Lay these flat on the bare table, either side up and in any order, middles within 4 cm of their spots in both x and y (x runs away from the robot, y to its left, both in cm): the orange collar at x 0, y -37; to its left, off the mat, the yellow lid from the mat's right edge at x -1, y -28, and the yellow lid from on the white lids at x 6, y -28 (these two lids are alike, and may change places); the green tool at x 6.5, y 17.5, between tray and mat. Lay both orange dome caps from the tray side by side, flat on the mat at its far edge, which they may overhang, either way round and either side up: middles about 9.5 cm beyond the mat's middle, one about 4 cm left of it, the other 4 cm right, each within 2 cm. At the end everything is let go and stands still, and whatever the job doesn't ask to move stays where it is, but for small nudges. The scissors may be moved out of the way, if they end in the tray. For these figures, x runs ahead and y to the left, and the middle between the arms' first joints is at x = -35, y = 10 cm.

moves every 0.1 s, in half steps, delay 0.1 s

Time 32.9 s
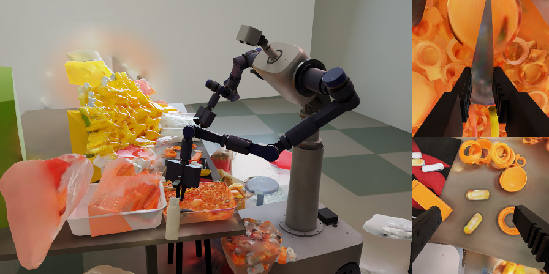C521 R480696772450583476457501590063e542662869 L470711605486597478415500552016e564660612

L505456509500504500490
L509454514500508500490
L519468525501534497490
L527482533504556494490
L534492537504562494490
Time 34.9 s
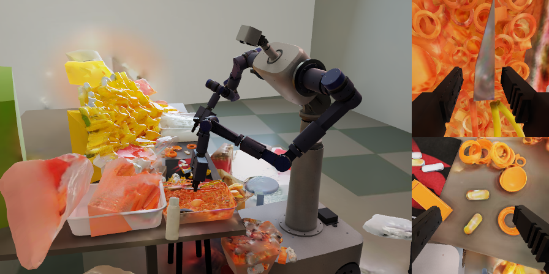C521 R480696772450583476457501590063e542662869 L485707622483598497483500599033e575669606

hold
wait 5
L500482500
L500464500
L488448491499494503535
L479438484496490506535
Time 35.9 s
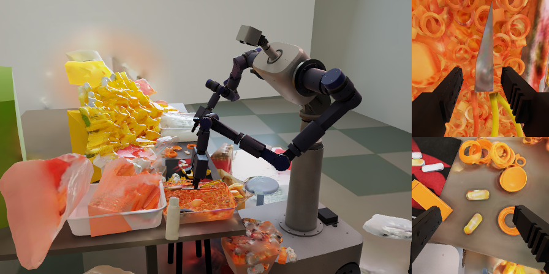C521 R480696772450583476457501590063e542662869 L485704622483599497483500599034e575668606

L454466459491476518522
L429498438490460525505
L424514429488456527500
L424514429488458527500
L440518438490466520500
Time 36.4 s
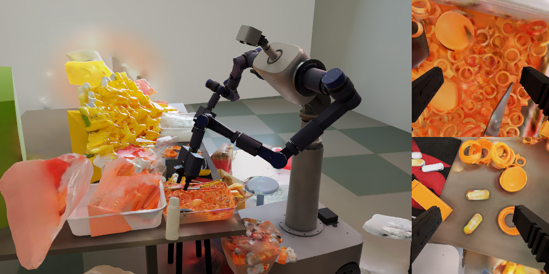C521 R480696772450583476457501590063e542662869 L471698611470594485457501590068e571665605

L454520448491474516500
L473526459494486508500
L488534466
L494532472
L496528478
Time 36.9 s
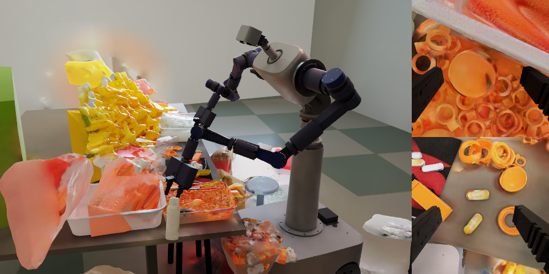C521 R480696772450583476457501590063e542662869 L461705597463588472440500580068e571665604

L498516488
L501506496
hold
hold
L501508497
L502518495
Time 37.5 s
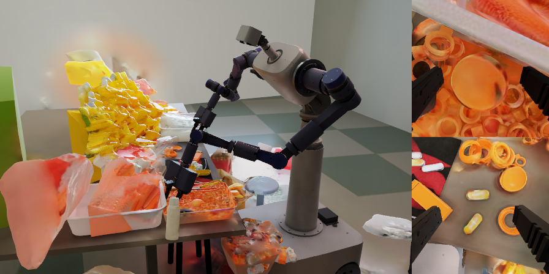C521 R480696772450583476457501590063e542662869 L460708594463588472440500580068e571665603

L503520497
L502518499
L500516500
L500516500
L500510500
